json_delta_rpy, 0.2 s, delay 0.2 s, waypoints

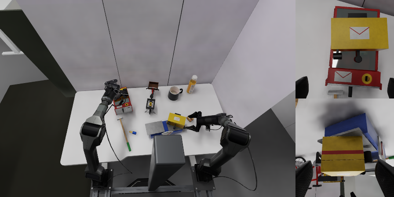R 298 -269 108, 26 69 -68, -93 36 1, 82. L 469 217 200, 37 8 -93, 29 -95 4, 99. Camera -127 34 1072, 55 -3 -84, -5 -100 0

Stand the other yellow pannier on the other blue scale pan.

{"right": {"position": {"x": -0.8, "y": -0.1, "z": -0.1}, "rotation": {"roll": -0.6, "pitch": -0.3, "yaw": 0.0}, "grip": 0.83}, "left": {"position": {"x": 23.0, "y": -20.4, "z": -47.9}, "rotation": {"roll": 1.0, "pitch": 3.2, "yaw": 1.6}}}
